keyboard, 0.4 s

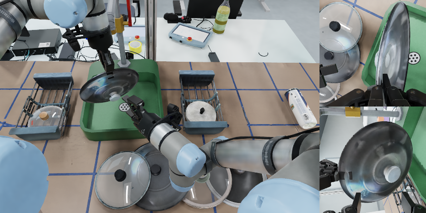R -95 562 444, -63 19 75, 12 98 -15, 60. L -161 513 539, 8 99 -14, -44 17 88, 4. Camera 869, 2 79 62, 100 -3 0

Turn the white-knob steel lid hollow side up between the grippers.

L> a2 f28 w9 i22 e12 j6 x4
